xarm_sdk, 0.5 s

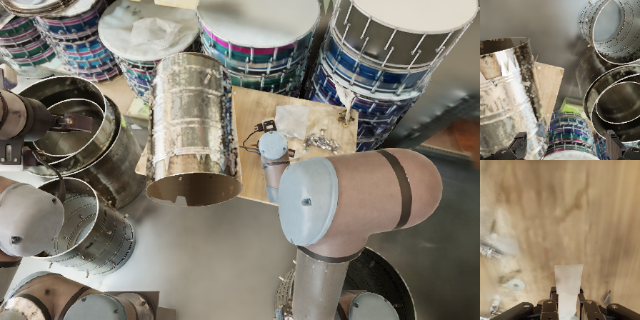R 553 -149 34, 47 -16 -87, 32 95 0, 21. L 373 360 433, 49 -1 -87, 1 100 -1, 87. Camera 4 -4 954, 48 -1 -88, -1 -100 1
right.set_servo_cartesian([552.6, -149.3, 34.4, -179.7, 30.0, 161.5])
right.set_gripper_position(208)
left.set_servo_cartesian([373.1, 359.7, 433.0, -179.6, 29.3, 179.8])
left.set_gripper_position(844)

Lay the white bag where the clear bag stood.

right.set_servo_cartesian([545.5, -147.9, 36.1, -179.7, 30.0, 161.5])
right.set_gripper_position(387)
left.set_gripper_position(850)
